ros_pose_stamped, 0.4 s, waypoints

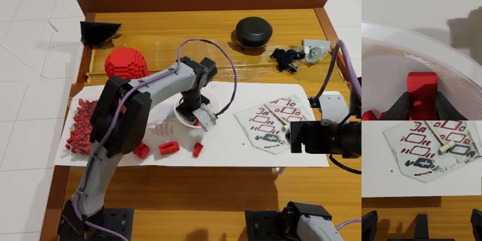R 195 -289 221, 41 1 -91, 0 -100 -1, 89. L 344 -20 19, -11 -8 -99, -70 71 1, 23. Camera -1 0 700, 44 4 -89, 2 -100 -4
right_pose: {position: {x: 0.1947, y: -0.2888, z: 0.2209}, orientation: {x: -0.978, y: -0.002, z: -0.208, w: 0.003}}
right_gripper: {position: 0.0886}
left_pose: {position: {x: 0.3437, y: -0.0201, z: 0.0189}, orientation: {x: 0.378, y: -0.923, z: 0.019, w: 0.065}}
left_gripper: {position: 0.0228}

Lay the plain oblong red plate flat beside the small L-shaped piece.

right_pose: {position: {x: 0.1947, y: -0.2888, z: 0.2211}, orientation: {x: -0.978, y: -0.002, z: -0.208, w: 0.003}}
right_gripper: {position: 0.0889}
left_pose: {position: {x: 0.3380, y: -0.0161, z: 0.0662}, orientation: {x: 0.378, y: -0.923, z: 0.011, w: 0.069}}
left_gripper: {position: 0.0164}
